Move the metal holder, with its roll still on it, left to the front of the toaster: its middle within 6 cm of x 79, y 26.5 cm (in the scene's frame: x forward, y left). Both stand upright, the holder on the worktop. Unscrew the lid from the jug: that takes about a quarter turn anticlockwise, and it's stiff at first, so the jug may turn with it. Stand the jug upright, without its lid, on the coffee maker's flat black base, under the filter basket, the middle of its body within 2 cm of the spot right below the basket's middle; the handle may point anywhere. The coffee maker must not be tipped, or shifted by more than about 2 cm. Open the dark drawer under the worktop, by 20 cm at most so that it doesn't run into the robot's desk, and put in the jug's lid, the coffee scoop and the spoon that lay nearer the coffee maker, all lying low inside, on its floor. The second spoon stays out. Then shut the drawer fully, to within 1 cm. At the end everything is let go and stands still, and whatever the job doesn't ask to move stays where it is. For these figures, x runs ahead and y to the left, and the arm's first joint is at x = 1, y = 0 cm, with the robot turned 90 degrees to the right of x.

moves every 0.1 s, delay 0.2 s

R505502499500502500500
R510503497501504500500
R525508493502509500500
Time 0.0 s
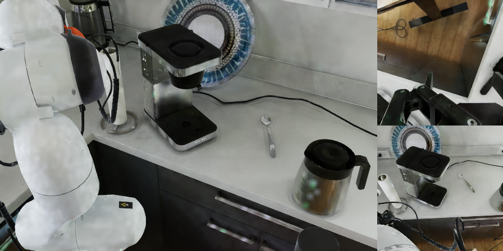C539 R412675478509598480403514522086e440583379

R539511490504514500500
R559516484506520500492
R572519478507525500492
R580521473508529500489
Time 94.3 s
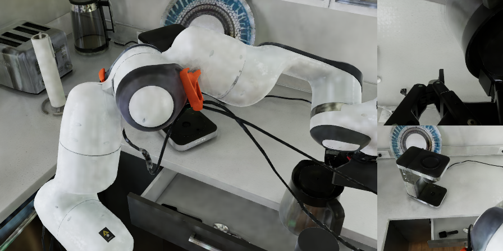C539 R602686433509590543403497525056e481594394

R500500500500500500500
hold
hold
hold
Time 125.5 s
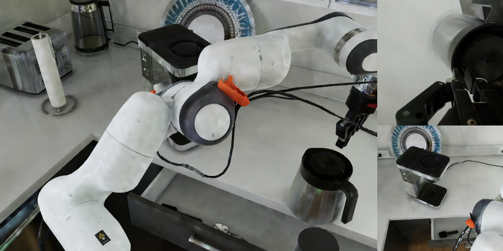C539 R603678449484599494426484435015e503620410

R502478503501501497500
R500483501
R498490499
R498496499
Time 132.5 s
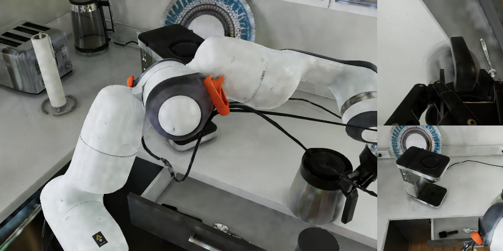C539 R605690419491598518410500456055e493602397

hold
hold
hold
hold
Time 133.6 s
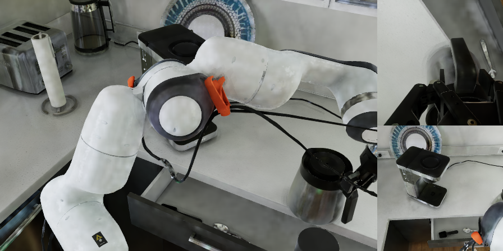C539 R605690419492598517410500456055e493602397

R492505497507501504500
R493506497511501505500
R495506497514500506500
R498506495516500507500
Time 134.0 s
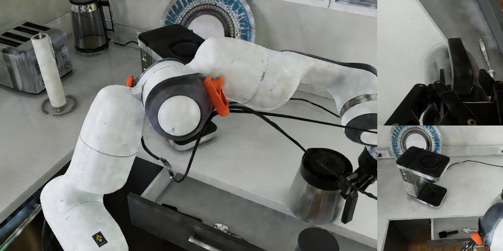C539 R603692418490598518410499457055e493602397

R501506491517500506500
R505503488517501506500
R500500500500500500500
R500500500500500500500
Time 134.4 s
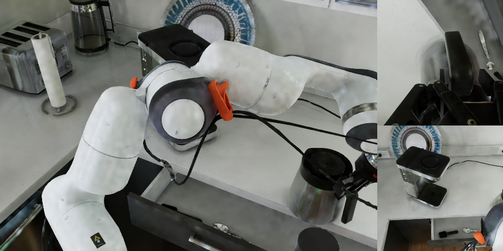C539 R601695420485596524410497457055e494602396

R499501506497498499500
R499500509
R499500505
hold
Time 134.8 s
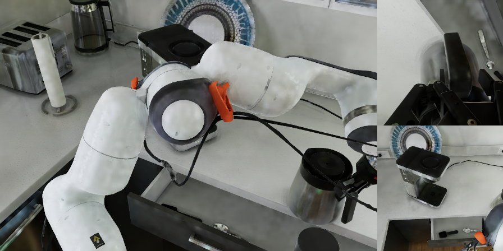C539 R601695420485596525410497457055e495602396

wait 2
R500500498
R501500498501501500500
R501501497502501500500
R502501496
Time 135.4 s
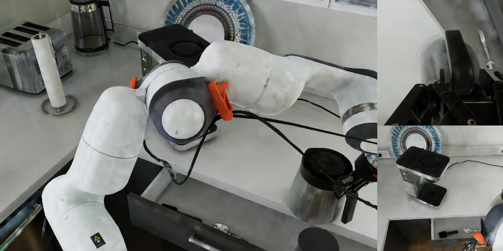C539 R601695421485596524410497457055e494602396

R502501497504500501500
R503501497505500501500
R503501498506499501500
R504501499506499500500
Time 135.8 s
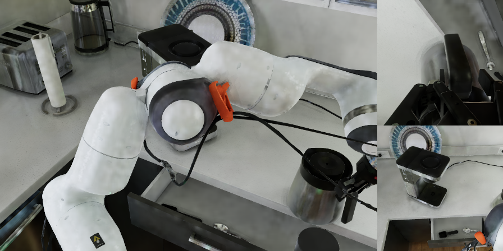C539 R601695419485596525409497458055e495602395

R504501500507498501500
R504501501507498501500
R503502502507498501500
R503502503507498502500
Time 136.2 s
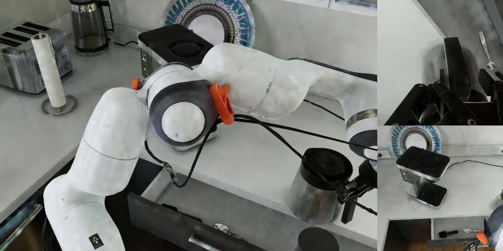C539 R602695417486595527409498459055e495602394

R502502504507498502500
R501503505507497502500
R501504506506497502500
R501504507506497503500
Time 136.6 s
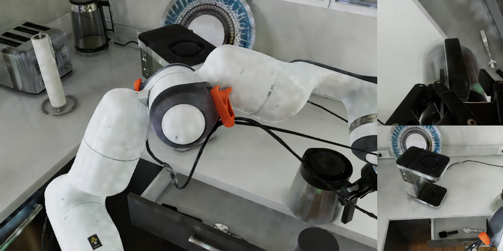C539 R603695416486594531409499459055e496603393

R501505507506497503500
R502505507507497503500
R504505505506498503500
R504504503505499502500
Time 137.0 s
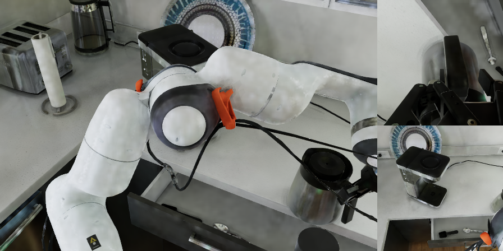C539 R602695417484593534409500458055e497603392

R503502503504499502500
R503501503504499502500
R502500503504499502500
R502501503504499501500
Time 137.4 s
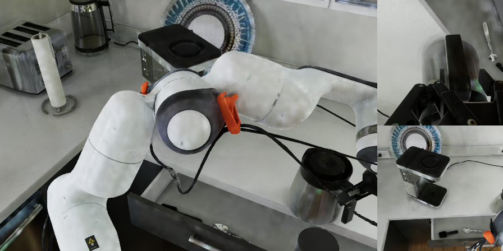C539 R602696417482590538409500458055e499605392

R502501502503499501500
R502501502503499501500
R502501502503499501500
R502501502
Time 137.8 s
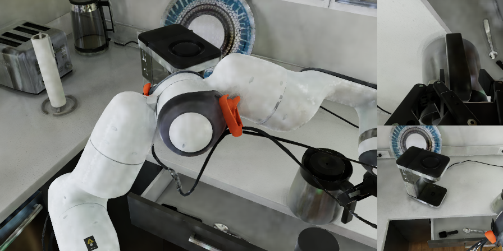C539 R602696418481589541410500457055e500605391

R502501502
R502501501
hold
hold
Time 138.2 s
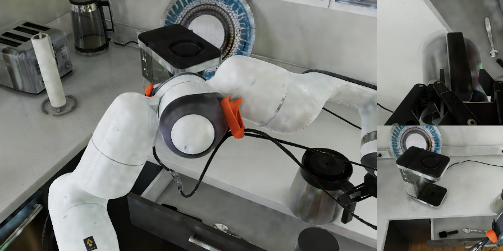C539 R602696418480588543410500457055e501606391

hold
hold
hold
R499500500
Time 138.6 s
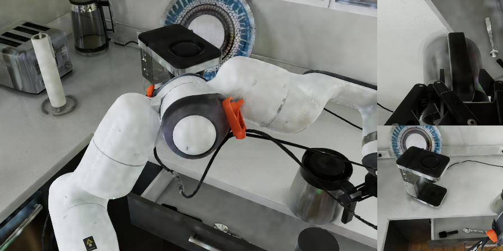C539 R603696418479588543410500457055e501607391

R498500501
R498502503
R497503504
R496505506
R496507506500501501500
R495509507
R495510507
R495510507
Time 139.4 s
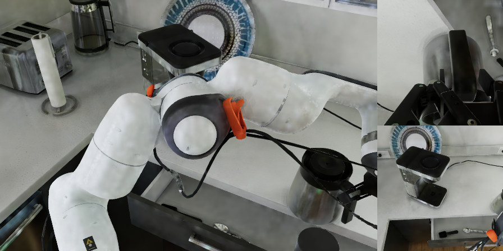C539 R602697420479588543410500456055e501607391

R495509508500501500500
R495509507
R495509507
R496508505
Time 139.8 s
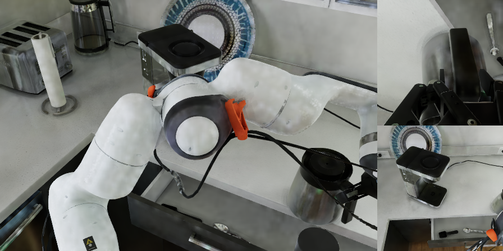C539 R601699422477587544410499455055e502607392

R497507504
R498506503
R498505502
R498505501
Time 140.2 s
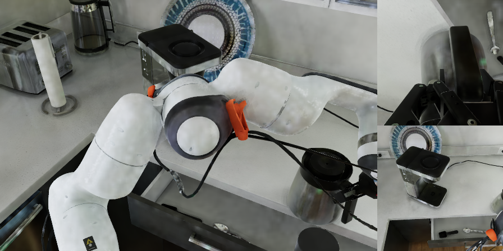C539 R601700423477587544411499455055e502608392

R498504501
R497503501
R497500501
R497497500
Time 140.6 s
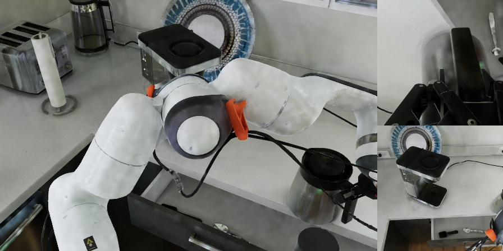C539 R601702423478587544410499456055e502608392

R497495500
R497495500
R498497500
hold
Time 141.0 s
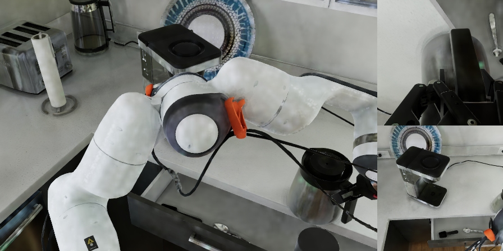C539 R601702423479587543410500456055e501607393

hold
hold
hold
hold
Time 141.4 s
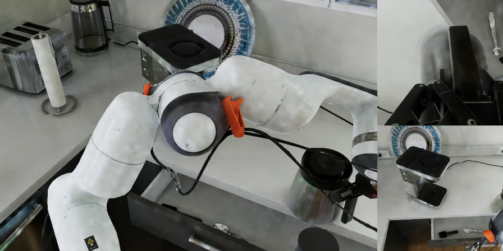C539 R600701423479587544410500456055e500606393

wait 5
R502501500500500500460
R502501500500500500460
R501501500500500500460
R501501501500500500460
R500501501500500501467
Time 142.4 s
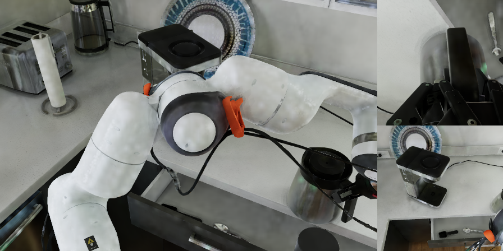C539 R600701423479587544410500457038e500606393

R500502500500500501469
R500502500500500501469
R500502500500500501469
hold
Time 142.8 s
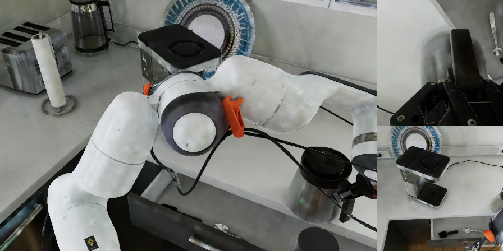C539 R600701423479587544410500457031e500606393

hold
hold
hold
hold
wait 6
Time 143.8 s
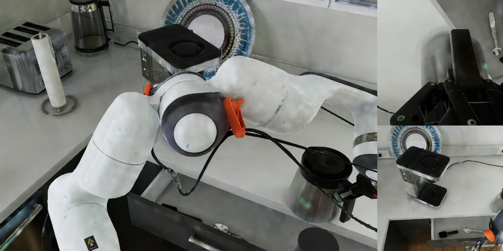C539 R600701423479587544410500457031e500606393

hold
R499499501
R499497501
R498491503
R498485504501501500490
R495478509501502500490
R492472514502503500490
R487468521502505500490
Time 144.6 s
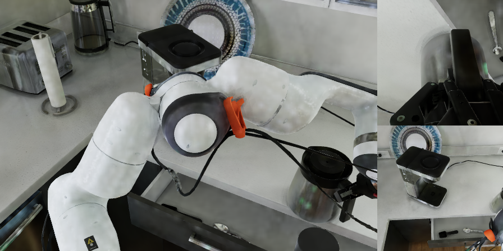C539 R600701424478587544409499458031e500606393

R481466527502507499490
R475468533502509499490
R470469535503511497490
R465470535503513497490
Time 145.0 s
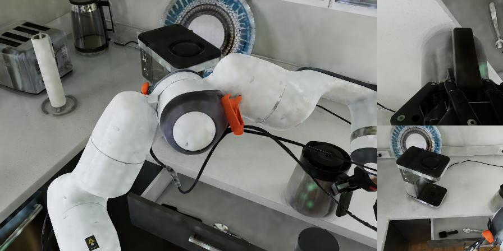C539 R599699429478587544407496462030e499605394

R461470534504514497490
R458472532504515497490
R456473530504516496490
R454474529504517496490
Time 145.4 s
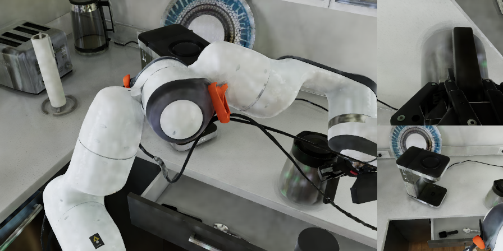C539 R593697439483588545404495474030e491600395

R453475528505517496490
R452476528505517497490
R452477527505517497490
R453477527504516496490
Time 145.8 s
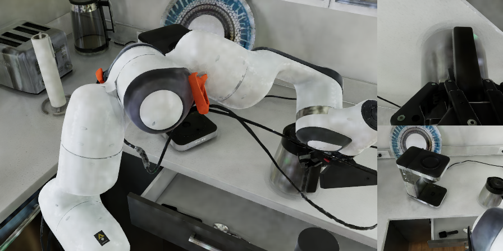C539 R584697449492588546401496490030e481593394

R453477526504516496490
R453478526504516496490
R454478525504516496490
R457480523504514496490
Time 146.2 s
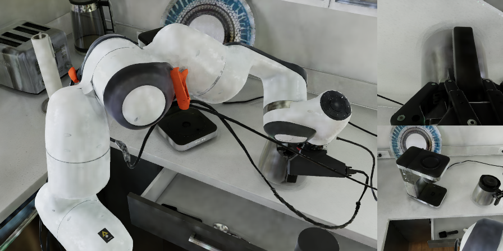C539 R574697458500588547400497507030e472589391

R460482520504513497490
R466485516503510497490
R471489513503509497490
R476492509503506496490
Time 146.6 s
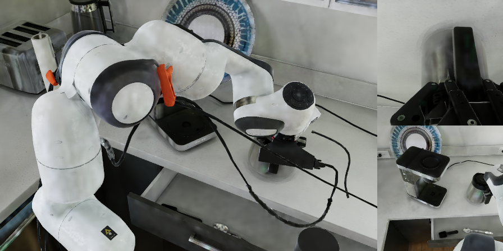C539 R564697467508588547402497522030e466586389

R480495507503504497490
R483495503502502497490
R485494501502501497490
R487493499
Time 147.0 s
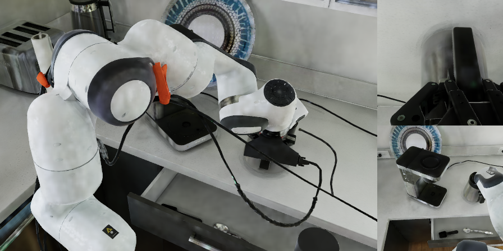C539 R560698471512587547404498529030e464586389

R488493498
R489492497
R489492497
R489492497
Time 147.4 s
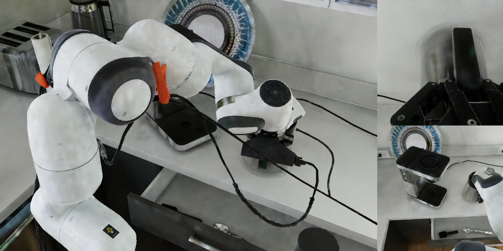C539 R559699472513587547405498530030e463586389

R489492497
R490492496
R492491496
R496491497
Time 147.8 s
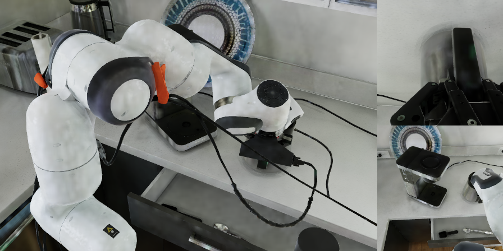C539 R558699472514587547405499530030e463585389

R500491498
R504492500
R505494501
R507494502
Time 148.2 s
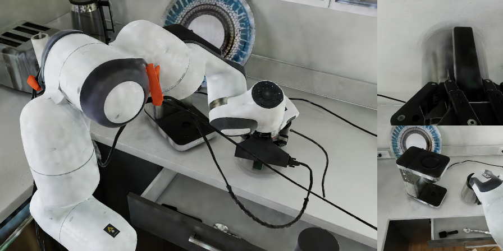C539 R555698471514587548404499530030e461585386

R506494503
R506494503
R505494504
R505495504
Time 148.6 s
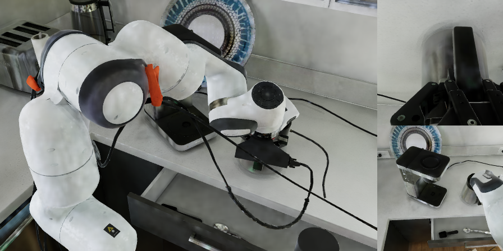C539 R555698470514587548404499529030e461585386

R504496503
R502498502
hold
hold
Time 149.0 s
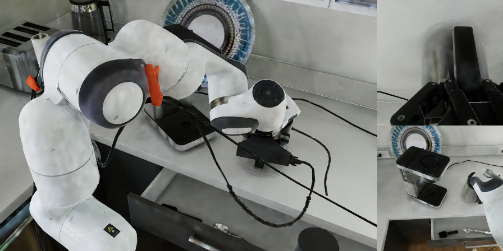C539 R556696471515586548404500529030e461585386

R500502500
R500502500
R500502500
R500502500
R500502500
R500502500
R500502500
R500502500
R500503500
R500503500
R500504501501500499490
R500504501502500498490
R501505501502500497490
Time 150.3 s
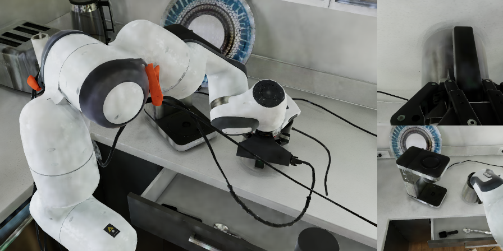C539 R556697471515586548404500529030e461585386

R501505500502500495490
R501506499501500496490
R500507498501500496490
R499506497
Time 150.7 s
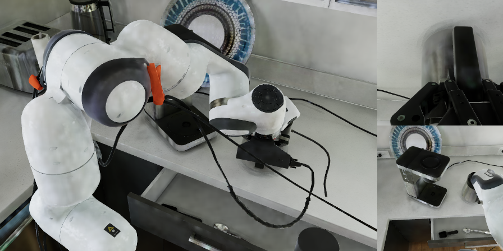C539 R557698472516585551404500529030e461585387

R500506497
R499504497
R499503498
R499503498
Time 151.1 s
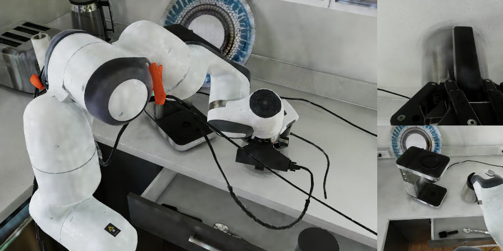C539 R557700472517584552404501529030e462585388

R499503498
R499503498
R499503498
R499502498
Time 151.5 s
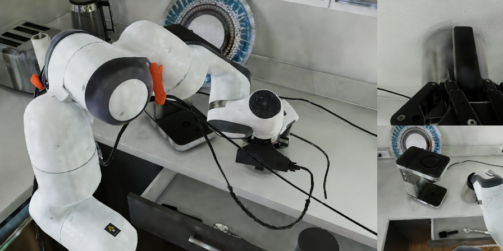C539 R557700472517584552404502529030e462585388

R498502498
R499502498
R499502498
R499502497
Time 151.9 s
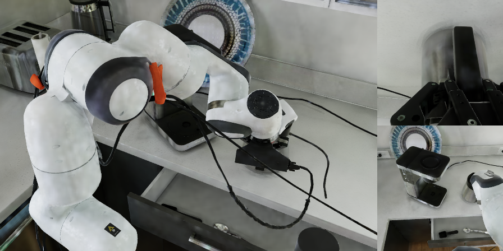C539 R557700472519584552404503529030e462585388

R499502497
R499502497
R499502498
R499501498
R499502498
R499502498
R499502498
R499503498
R499502498499500501527
R499502498499500501527
R498502498499500501527
